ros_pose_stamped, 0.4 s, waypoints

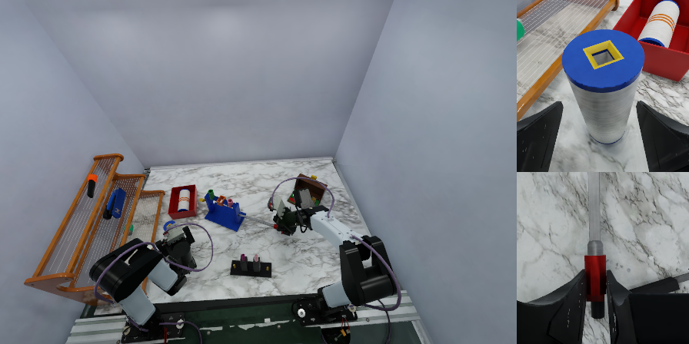R 298 -174 74, 30 64 -71, 90 -43 -1, 20. L 308 278 58, 85 52 -8, 51 -86 -4, 77. Camera -111 -68 879, 67 -4 -74, -8 -100 -2
right_pose: {position: {x: 0.2982, y: -0.1737, z: 0.0737}, orientation: {x: -0.781, y: -0.494, z: -0.321, w: 0.206}}
right_gripper: {position: 0.0199}
left_pose: {position: {x: 0.3083, y: 0.2781, z: 0.0584}, orientation: {x: -0.713, y: -0.184, z: -0.648, w: 0.194}}
left_gripper: {position: 0.0774}

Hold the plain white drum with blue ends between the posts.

right_pose: {position: {x: 0.2970, y: -0.1736, z: 0.0731}, orientation: {x: -0.784, y: -0.488, z: -0.323, w: 0.206}}
right_gripper: {position: 0.0000}
left_pose: {position: {x: 0.3144, y: 0.2733, z: 0.0642}, orientation: {x: -0.705, y: -0.197, z: -0.657, w: 0.183}}
left_gripper: {position: 0.0776}
